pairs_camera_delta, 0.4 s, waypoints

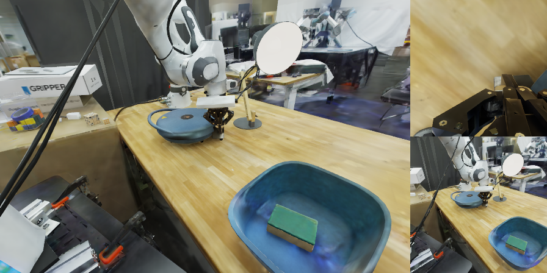R 65 -29 780, 14 84 53, -97 2 22, 0. Camera 423, -6 -87 -48

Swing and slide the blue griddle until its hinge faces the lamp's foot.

position x=+7 y=-18 z=+28 rotation rx=+1.0 ry=-2.4 rz=-3.1 grip=+1
